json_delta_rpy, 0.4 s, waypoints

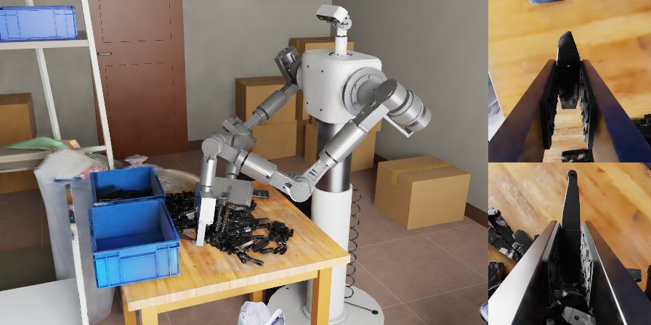R 518 156 85, 37 47 -80, 78 -62 -1, 13. L 614 232 93, 17 6 -98, -15 -98 -9, 13. Camera 982 1682 906, -32 -88 -34, -94 34 0

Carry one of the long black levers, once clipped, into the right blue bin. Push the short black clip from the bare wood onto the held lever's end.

{"right": {"position": {"x": 13.0, "y": 19.2, "z": -11.5}, "rotation": {"roll": 0.0, "pitch": -0.1, "yaw": 0.6}, "grip": 0.00}, "left": {"position": {"x": -2.0, "y": 18.9, "z": -0.4}, "rotation": {"roll": -4.2, "pitch": -6.9, "yaw": 46.5}, "grip": 0.00}}
